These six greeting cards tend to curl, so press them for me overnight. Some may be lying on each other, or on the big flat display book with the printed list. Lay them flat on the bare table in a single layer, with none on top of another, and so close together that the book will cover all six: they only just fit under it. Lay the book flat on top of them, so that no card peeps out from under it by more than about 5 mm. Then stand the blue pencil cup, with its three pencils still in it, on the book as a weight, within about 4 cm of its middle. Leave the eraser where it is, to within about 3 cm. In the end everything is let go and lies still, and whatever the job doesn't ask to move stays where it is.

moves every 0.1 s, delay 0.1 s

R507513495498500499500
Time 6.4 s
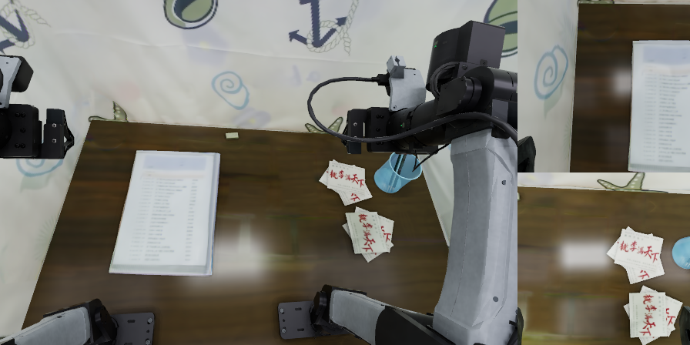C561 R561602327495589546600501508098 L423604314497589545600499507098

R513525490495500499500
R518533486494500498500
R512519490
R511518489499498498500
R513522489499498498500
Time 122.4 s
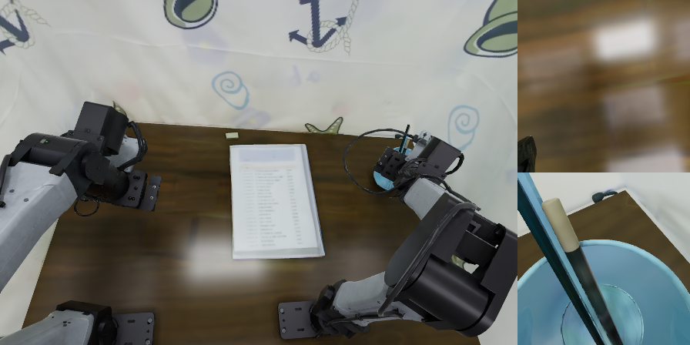C561 R611655347534567566589500455087 L448647311505597523599497490097

R458493487501489500500
R459494488500489500500
R459493489501489500500
R458493489501489500500
R460495488501489500500
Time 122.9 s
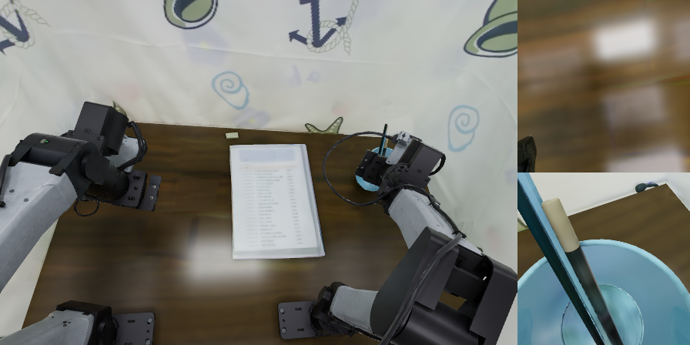C561 R596653344525567570594500466087 L448647311505597523599497490097

R460495488501489500500
R459497487501489500500
R461498487501490500500
R461498487501490500500
R460499486501491501500
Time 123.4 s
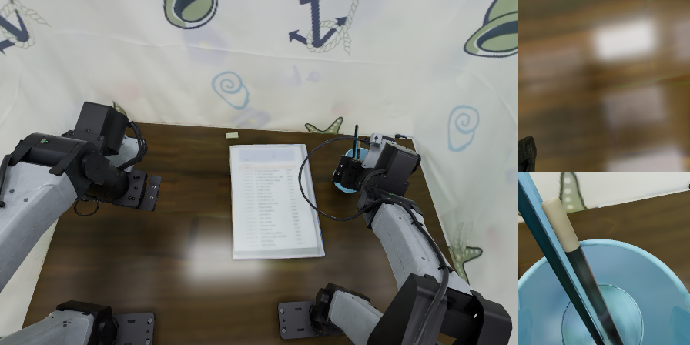C561 R577652341512567573599500483087 L448647311505597523599497490097

R464500487500492501500
R465501487500493501500
R464502486500493501500
R466502486500493501500
R467502486501494501500
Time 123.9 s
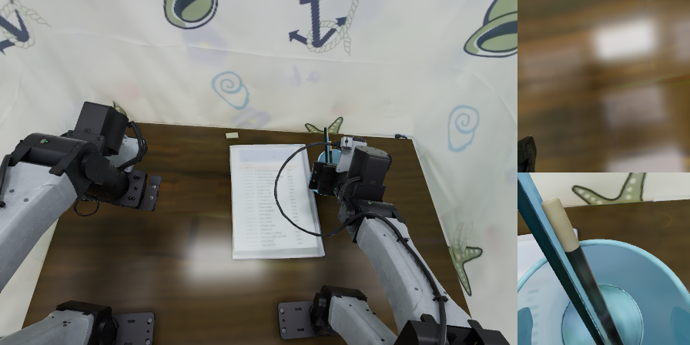C561 R561651339502567574600501497087 L448647311505597523599497490097

R465503486501493501500
R468504486500494501500
R468504487500494501500
R467506486500494501500
R470506487499495501500
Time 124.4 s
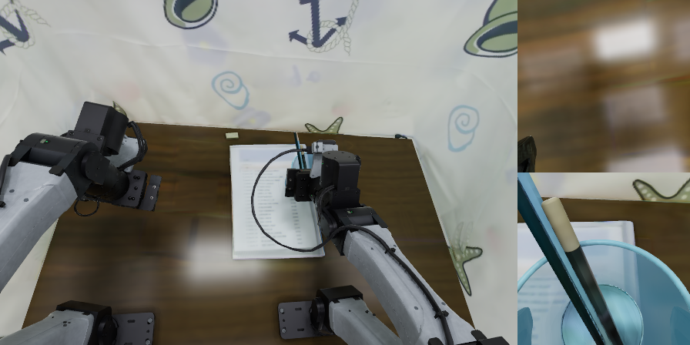C561 R544652335491567574599501512087 L448647311505597523599497490097

R475507489500496501500
R480507491500497501500
R483510492500498500500
R487511493499499500500
R490510494499499500500
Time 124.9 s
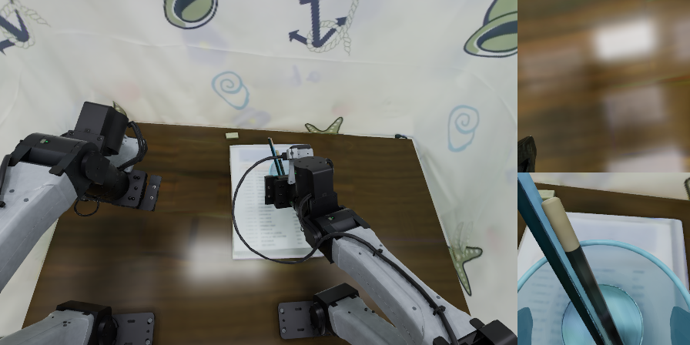C561 R532654332483566573598501521087 L448647311505597523599497490097

R493508494
R496507495
R500509496499501500500
R503512496498501499500
R504514495496501499500
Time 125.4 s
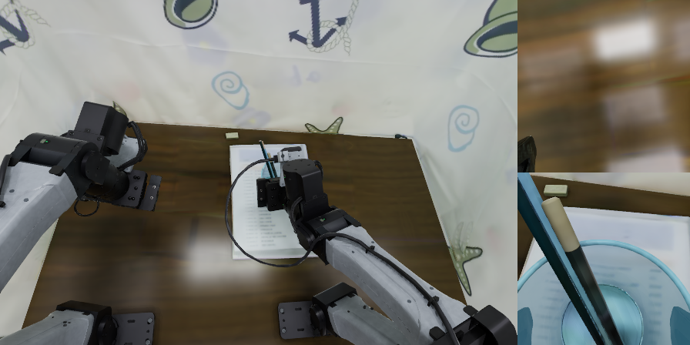C561 R528655331482567572597501523087 L448647311505597523599497490097

R504514496496501498500
R504510496497501499500
R503507497
R503504497
R503504497
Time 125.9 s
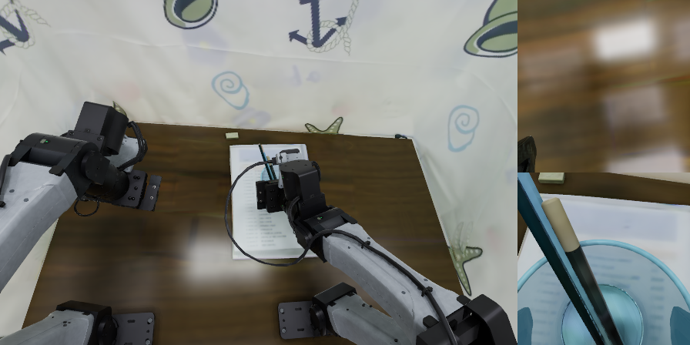C561 R528658331483569570597501523087 L448647311505597523599497490097

R503504497
R503504497
R503504497
R503502498
R503502498
R502502498
R501502498
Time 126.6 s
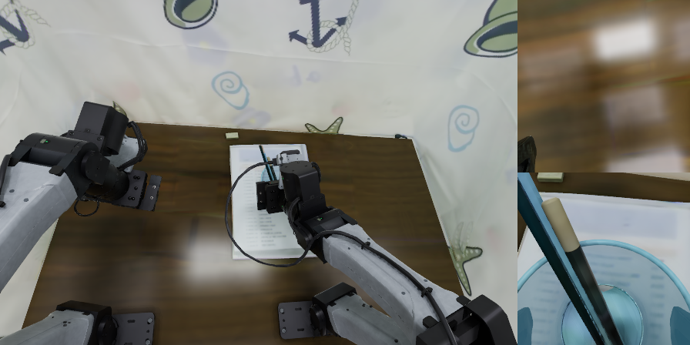C561 R528659331483569570597501523087 L448647311505597523599497490097

R501502498
R501502499
R501502499
R501502499
R500502499
R500502499
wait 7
R501501500500500500514
R501501499500500500513
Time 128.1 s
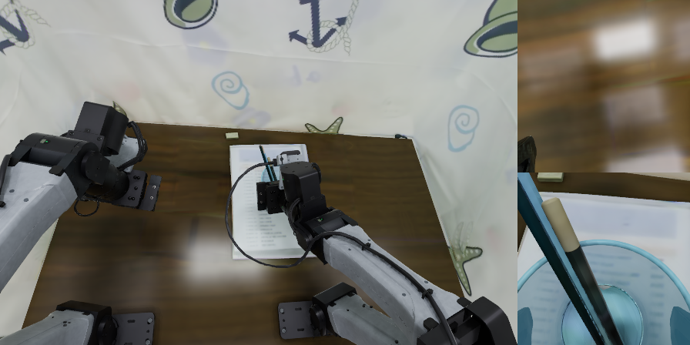C561 R529659330483570570597501523089 L448647311505597523599497490097

R500500500500500500508
R497493505
R497492505
R497492505
R499485498
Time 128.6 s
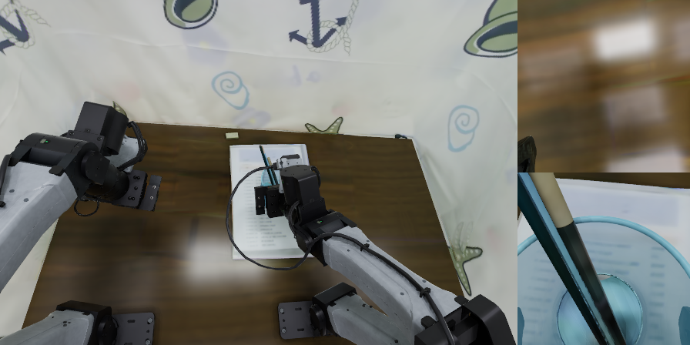C561 R529661329484571568597501523098 L448647311505597523599497490097

R501478491
R504463482504500502500
R503452478506500503500
R502440479507501504500
R501433481506501504500
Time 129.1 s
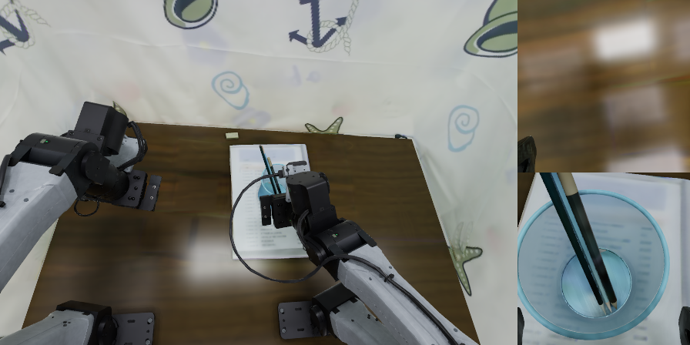C561 R532652318485574566597499524098 L448647311505597523599497490097

R500428488506502504500
R499425493506502504500
R499448499505502504500
R498471502504502504500
R499491500501502502500
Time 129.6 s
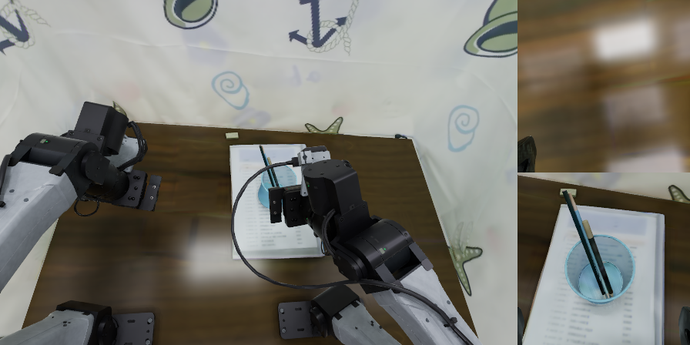C561 R533630314483571569597500524098 L448647311505597523599497490097

R499494500
R499493501502501502500
R498492501502501502500
R498494500
R499495500
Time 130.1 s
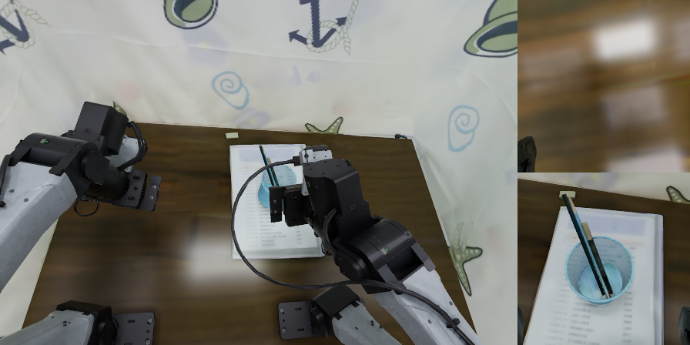C561 R532628314484570570597500523098 L448647311505597523599497490097

R500498500
hold
hold
hold
hold
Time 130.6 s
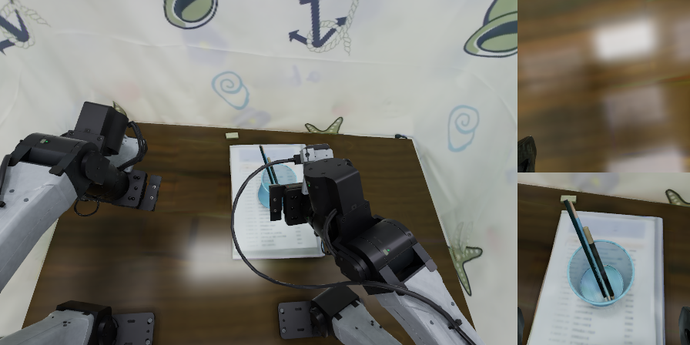C561 R532628314484570570598501522098 L448647311505597523599497490097

hold
hold
hold
hold
hold
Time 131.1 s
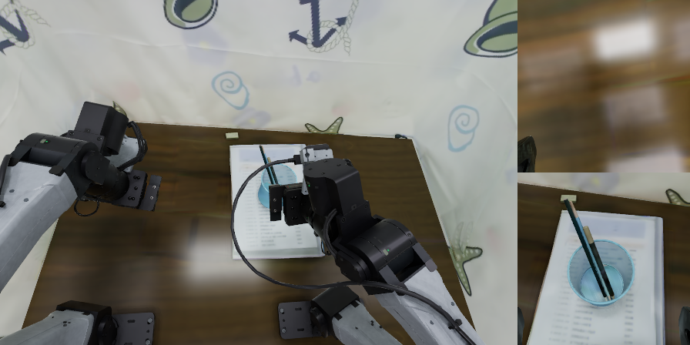C561 R532628314484570570598501522098 L448647311505597523599497490097

hold
hold
hold
hold
hold
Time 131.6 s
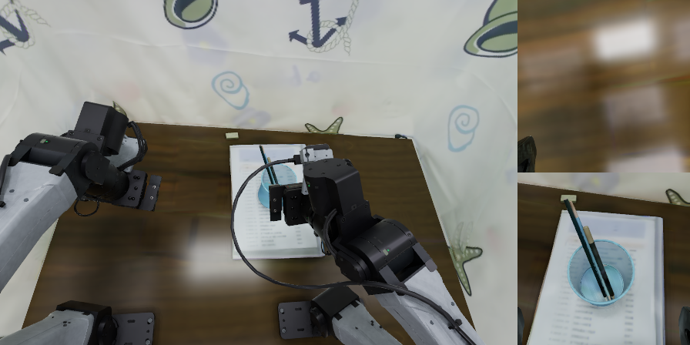C561 R532628314484570570598501522098 L448647311505597523599497490097

done
